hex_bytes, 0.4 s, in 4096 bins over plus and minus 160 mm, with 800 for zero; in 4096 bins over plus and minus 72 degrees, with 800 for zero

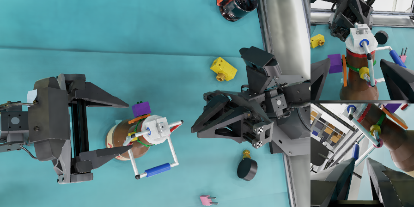R 303 542 98, -93 1 -37, -21 80 56, 12. L 153 511 91, 99 9 11, 11 -2 -99, 58. Camera 696, 36 90 23, 93 -37 0

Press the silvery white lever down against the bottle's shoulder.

75A7E58B080480CB67BD980480581A7FD8047FF21B
